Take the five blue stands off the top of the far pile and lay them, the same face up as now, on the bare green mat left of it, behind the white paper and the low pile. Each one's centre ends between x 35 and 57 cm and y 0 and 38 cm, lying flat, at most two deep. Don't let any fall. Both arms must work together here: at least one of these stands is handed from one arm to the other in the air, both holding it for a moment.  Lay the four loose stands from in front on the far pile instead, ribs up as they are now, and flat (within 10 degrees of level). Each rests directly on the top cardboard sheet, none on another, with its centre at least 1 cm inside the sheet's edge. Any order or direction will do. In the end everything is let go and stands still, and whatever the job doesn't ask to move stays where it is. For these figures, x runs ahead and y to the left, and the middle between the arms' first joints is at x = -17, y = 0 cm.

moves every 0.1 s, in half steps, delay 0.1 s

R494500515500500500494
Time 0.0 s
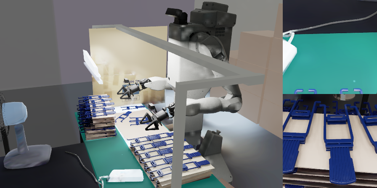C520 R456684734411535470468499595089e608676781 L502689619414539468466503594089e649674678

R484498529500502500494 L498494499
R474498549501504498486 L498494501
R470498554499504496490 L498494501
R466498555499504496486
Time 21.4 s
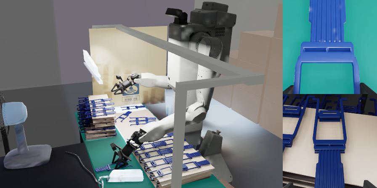C520 R442686760418542461457500590061e594680782 L460740589436573477466500594057e586683658

R478518490503500497500 L500500500499500502513
R463528483504500495500 L500502500500500500512
R453528476504498495500 L499500502
R455534481 L503484503
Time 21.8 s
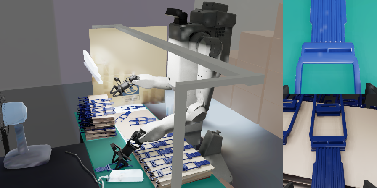C520 R438692759420545462457500590061e590681782 L460740589436573477466500594068e586683658

R460536487 L505464504
R476528491 L511440505e528504496
R488522492 L519432507e535504495
R493512496 L521440506
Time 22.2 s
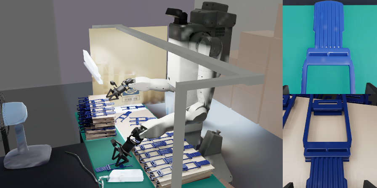C520 R432698756420547462457500590061e584683780 L461731590436573477466500594068e588683658

R495506496 L520456504
R499502496 L517464507
R499500498501500498460 L510482507
R499500498501500498460 L505496504
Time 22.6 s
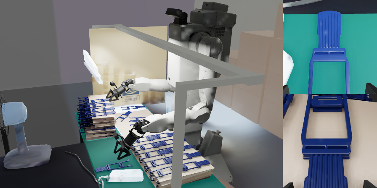C520 R432699756420547462457500590055e584683780 L464722590436573476466501594068e592684658

R499498498502500501464
R499498498501500502475
R499498498500500500475
R498500499500500500475
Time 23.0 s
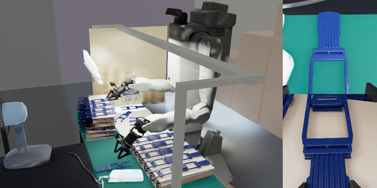C520 R432699756420547462457499590038e583683780 L464722591436573476466500594068e593684658

R498488499
R500478500
R501470498
R499466498
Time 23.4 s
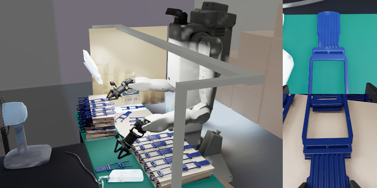C520 R432698756420548463457500590038e583683780 L464722591436573476466500594068e593684658

R498470499e494500513
R498476501e494498513
R499480502
R500486500
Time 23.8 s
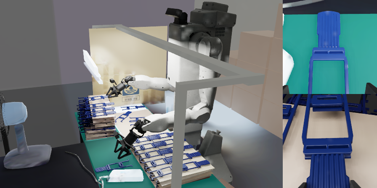C520 R432692756420547463457499590038e582683782 L464722591436573476466500594068e593684658

R500486500
R500484500
R499480498
R499486498
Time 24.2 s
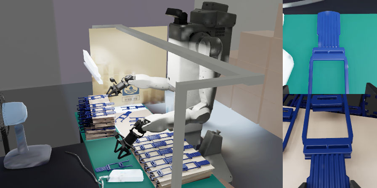C520 R432691756420548463457499590038e582683782 L464722591436573476466500594068e593684658

R499492498
hold
hold
R509498492501494504490 L504494507495506503500
R519500483504490509490 L506488516492510506500
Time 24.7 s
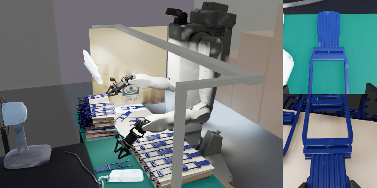C520 R432689756420547462457499590038e583683782 L464722591436573477466500594068e594684658

R534502470506484516490 L513482527485520508500
R546512463509480519490 L516476538480526511500
R550514462511478520490 L520470541476530512500
R549510466511478520490 L523472536476530512500
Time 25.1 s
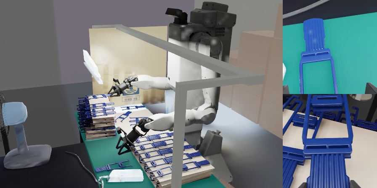C520 R437688749419538455448490585038e588681786 L465718597428566480480508598068e603684655

R548508464509478519490 L521472537478530512505
R548508462509478521490 L519470537478530512505
R548508462510478522490 L518470540478530512500
R548510464511478520490 L519470543478530512500
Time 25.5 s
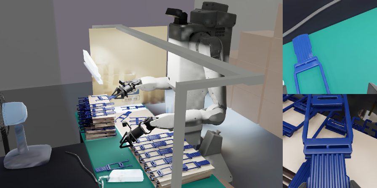C520 R446689741422529445438476575038e595678792 L469712605418556486499522598071e616683648

R546508463511478520490 L520470541476530512500
R544506463509480521490 L519470543476530512500
R543506460509480521490 L517468542478530512500
R540508462510480522490 L517468542478530512500
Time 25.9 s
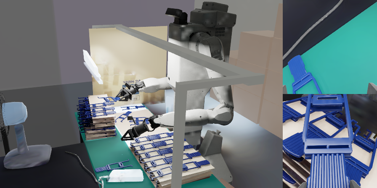C520 R456689731428520433432460561038e599675798 L472705614411546497518540590071e626680640

R538506461510478522490 L517470542478530512500
R534504460510480522490 L518470545478530512500
R530502459511480520490 L518470545478530512505
R529500456511480520490e485494525 L518468545478532512505
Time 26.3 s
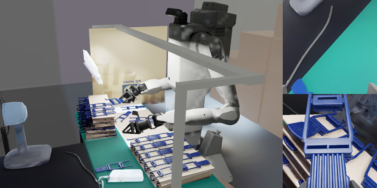C520 R462690724435515426431447549038e599674802 L475699622409540508530553580072e632676633

R525498455512480522490 L516468544478532512500
R521496454512480522490 L517468542477530514500
R518492451512480522490 L516468544477530514500
R514488450512480522490 L518470547478530512500
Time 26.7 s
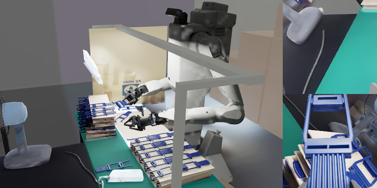C520 R468690714444513418433434534038e596673806 L478693630408534522540567563075e636672625

R510488449512480522490 L516468544478530512500
R505486447512480522490 L517466542480530513500
R501484446512480522490 L516466544479532515500
R499482446512482522490 L516466544477532514500
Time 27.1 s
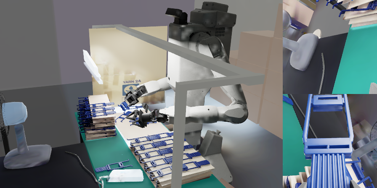C520 R471687702456513411442421517038e588675807 L482687640412530538545580540075e638667616

R496484447512482522490 L513466541478530512500
R495484453511484520490 L510468536482526512500
R493488467509490513490 L508476529487518511500
R493490473507492510490 L507480525489516509500
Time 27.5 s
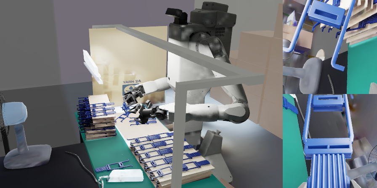C520 R471685694463515408450414506038e581676806 L484682647417529548544587523075e638664610

R496494476507492510490 L507482525490516507500
R498496479506492508490 L506484523490514505500
R494494484504494507490 L504482516492512506500
R496496486505496505490 L504486516495510505500
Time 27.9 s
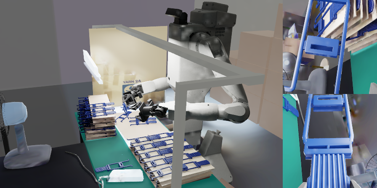C520 R470683689466516407455411501038e576677804 L485679651421529553542590513075e637662607

R498498485505496505490 L504490514495508505500
R498498485505496505490 L504490514495508505500
R498496485503496505490 L504490514495508505500
R498498491 L501492511497506503500
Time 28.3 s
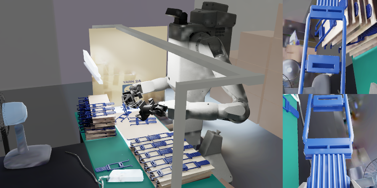C520 R470682686468517407459409497038e573678804 L486678653423530556541591507075e636661606

R499500496 L500494508
L498494506
R501504498 L501496504
L501496504
L501498504
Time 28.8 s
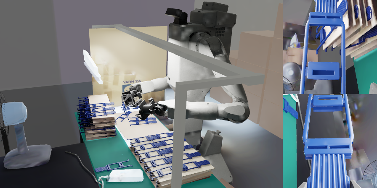C520 R469682686469517407459409497038e572678803 L486677653423530557540591506075e636661605

hold
hold
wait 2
L490502514
L479506529
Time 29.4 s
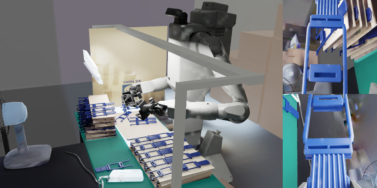C520 R469682686469518407459409496038e572678803 L486677654424530558540591506075e635662606

L467508543498498499500
L462510545
L469506535
L471506523
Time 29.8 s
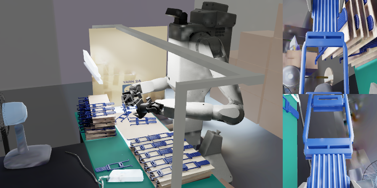C520 R469682686469518407459409496038e572678803 L481679663424530558540592505075e630666610

L474510518498498499500
L475510514
L479506515
L482506512
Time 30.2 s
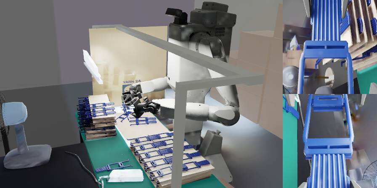C520 R469682686469518407459409496038e572678803 L477680667424530557540592504075e625669613

L488506505
L489506503
L487508502
L484510504
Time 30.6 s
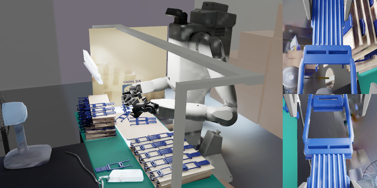C520 R469682686469518407459409496038e572678803 L475681668424530557540592504075e623670614

L484508504
L491504502
L496504501
L498504499499498498460
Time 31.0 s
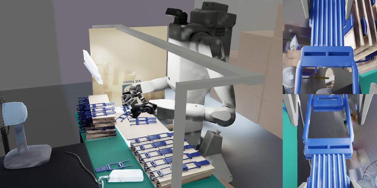C520 R469682686469518407459409496038e572678803 L473682668424530557540592504075e621671615

L498504499499498498460
L500502500501500498467
L500502500500500500474
L500502500500500500474
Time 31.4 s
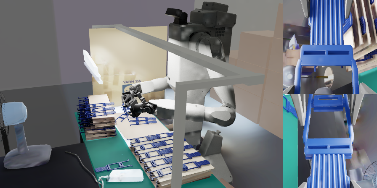C520 R469683686469518407459409496038e572678803 L473682668424531556540591504056e621671615

L500502500500500500474
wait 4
R500500500502500501525
R500500500502500501525
R499500502500500500522
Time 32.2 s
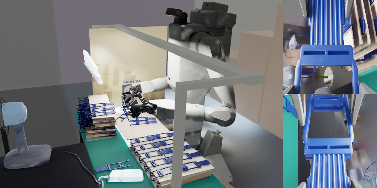C520 R469683686469518407459409496048e572678803 L473682668424531556540591504056e621671615

R500500500500500500505
hold
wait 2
R513494512
R527486522
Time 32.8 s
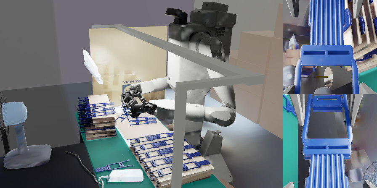C520 R469682686469518407459409496061e573678804 L473683668424531556540591504056e621671616

R527488537495510490500 L493506494505494497490
R515500550489520480500 L489512487508488494490
R502506544488522478500 L478524475515480492490
R497508532487520480500 L474532468520474489490
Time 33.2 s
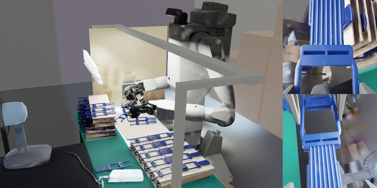C520 R472681694461517409451413505061e581676806 L470684666421531553542590511056e621673618

R490506526487520482500 L471540465522470488490
R486500527487522482500 L470538466524468488490
R485504529487522482500 L469536468524470488490
R487506530487520482500 L470536466524470488490
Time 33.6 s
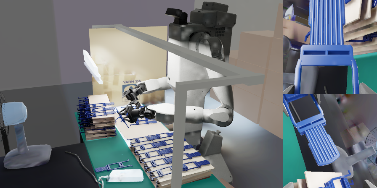C520 R470681699452514413444419518061e588676804 L465691659414531541545584531056e620676626

R487508530489520480500 L469536464522470488490
R485506529489522480500 L469538464522468488490
R488502528487520482500 L470536466522470488490
R490504528487520482500 L470536466524470488490
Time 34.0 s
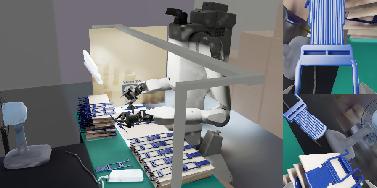C520 R466682705441514421437430534061e595676799 L459700651410534526543572554056e617680636

R487506532488520482500 L471536465524470488490
R487504530487520482500 L471536465522468488490
R485504529487522482500 L470532466522470490490
R485504529487522482500 L468530466524470490490
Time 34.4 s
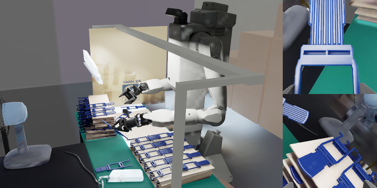C520 R464683711433516427435440546061e599676794 L455707644409539514537561571056e613683645

R485502529487520482500 L471530465524470490490
R487502530488520482500 L471532463522468488490
R487502532488522482500 L474532466522470488490
R487502530487520482500 L474530466524470490490
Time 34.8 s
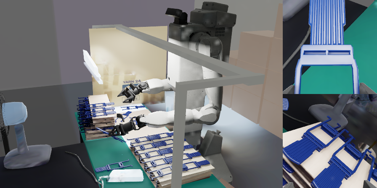C520 R460683717426520436436453560061e603676788 L450714636411545501524546585056e606684654

R485502529487522482500e512502472 L479528465524470490490
R485502529488520482500 L481530465522470490490
R485500529488520482500 L485528466522470488490
R485500531487522482500 L485528465524470488490
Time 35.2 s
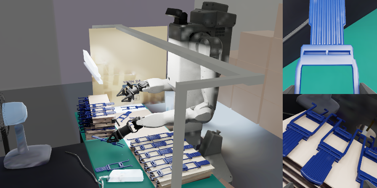C520 R458684723420525445440466572061e605677783 L447721629416553490508531595056e598685662

R486498527487520482500 L492524462524470490490
R484498529487520482500e495504490 L496524462522470490490e465496513
R481498530488522484500e490504499 L509524461522470488490e476496506
R483500531490520485500 L518522459522472488490
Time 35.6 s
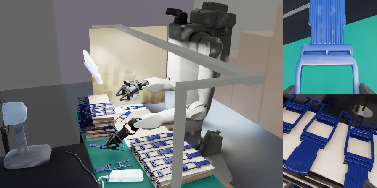C520 R455685729416532455448481583061e606677776 L447727621424562482489515598056e590684668

R485502529488518484500 L527520448520470489490
R487500525488518484500 L524518459519474491490
R489500516493512490500e490504507 L511512484514484494490e490498499
R491500510493510494500e487502523 L504516495509490496490e496500486
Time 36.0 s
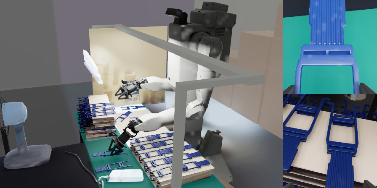C520 R452685735415538464459493591061e604678774 L452731612434571476470503595056e587683670

R494504513497506495500 L503522490507494498490
R496506513498506493500 L510526478503492497490
R495504509495506495500 L507520481503494497490
R494502507497506497500e492502514 L502512492e504502480
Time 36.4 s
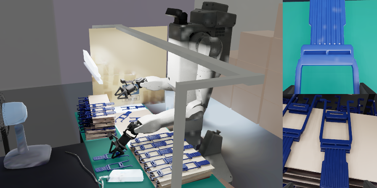C520 R451686737415541466461496592061e603678776 L454736610436573476466501594056e586683669

R496504507497504497500e491500524 L497508497e505502474
R498508506499502496500 L499512496
R498510506 L502514484
R498510506499504498500 L502514492
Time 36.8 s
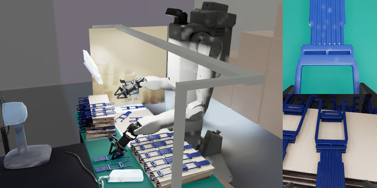C520 R450687737415542467463498593061e602679778 L453739610436573477466500594056e586683667

R499506504e497500512 L499506496
R499504504e496500513 L499502496e504500487
L500502494e504500487
L500502494
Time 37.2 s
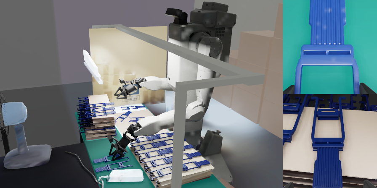C520 R450687738415542469465499594061e602679778 L453739610436573477466500594056e586683666

L502500494
L501502496
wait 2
R489508495501500498500 L501500496500498500514
R476516489501500496500 L501500496500498500513
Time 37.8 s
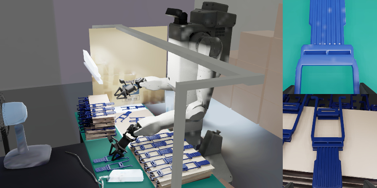C520 R450688738415542469465499594061e600679778 L453739610436573477466500594057e587683665

R461524483502500494500 L501500498500500500512
R450524477502500494500 Le506502485
R454532481e445514503 L501478502e513502483
R459536482503500497500e452510507 L506462500
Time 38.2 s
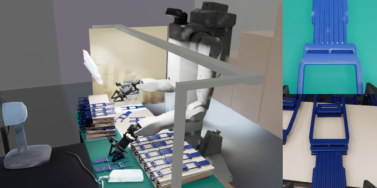C520 R443693735417546469465500594061e594681776 L453739610436573477466500594068e587683664

R476530491 L515440500
R486522498 L519432507
R492514500 L522440510
R496506499 L520458510
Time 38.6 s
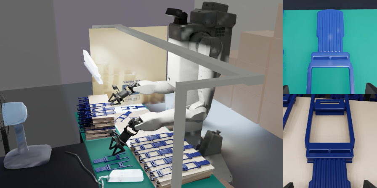C520 R438698733417547469465500594061e588682777 L455727610435573476466500594068e590684663

R501504498 L516466509e523502486
R501500498500500500460 L513484506e517502484
R500498500500500500460 L508496502
R501498498500500500464 L504502499
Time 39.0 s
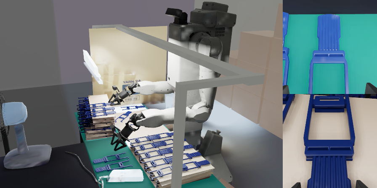C520 R438699734417547469465500594043e588682777 L457721611435572476466500594068e594684662

R501500498500500500475 L503504505
R500500500500500500475e497500510 L503504505
R500500500500500500475e497500510 L503502503
R500490500
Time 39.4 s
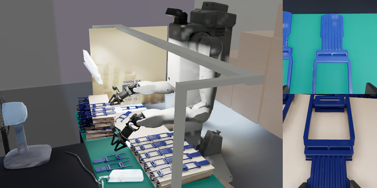C520 R438700733417547470465499594038e588682777 L457721610436573476466500594068e594684662

R499480502
R500470500
R498466499
R496470499
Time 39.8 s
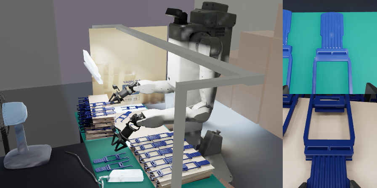C520 R439696733418548469465499594038e588682778 L458722611436573476466500594068e594684662

R498474501 Le504500485
R498478501 Le505500481
R498484501 L499500496
R498484499 L501498490
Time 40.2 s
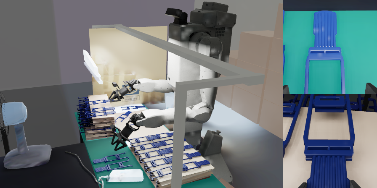C520 R439692733418548469465499594038e587682778 L457722612436573478466499594068e595684661

R499484502
R498482501e494500513
R498488501
R498492501 Le503500488
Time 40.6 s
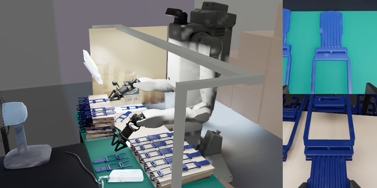C520 R438690733418548469465500594038e587682778 L458722611436573476466500594068e595684660

R498496499 Le503500488
hold
hold
hold
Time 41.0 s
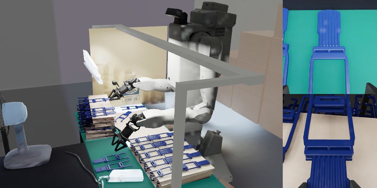C520 R438689734417548470465499594038e586682779 L458722612436573477466500594068e596684659

hold
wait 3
R513500504500496506490 L503494503496504501500
R526502505499490510490 L506490508493510504500
R549506512499484516490 L513480518485520508500
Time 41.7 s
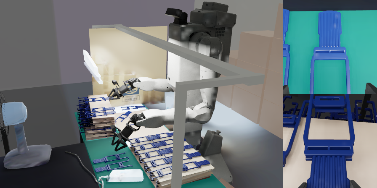C520 R438687733416544468464499593038e587682781 L457721612435572477467501595068e597684658

R564516516500480521490 L524478524480526511500
R574518517502478523490 L531478523478530510500
R574518517502478523490 L531480521476530510500
R572514516500478523490 L527476520476530510505
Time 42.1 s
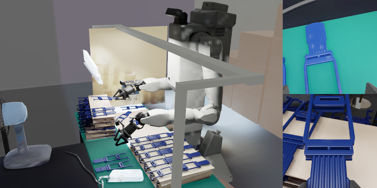C520 R450688734415530456452493587038e599677793 L460716617425564481484511598068e607684649

R572514518500478523490 L524472524478530512505
R570514518501478525490 L524472524478530512500
R568516515504478524490 L526474524476530510500
R564518508504478522490 L526476524476530510500
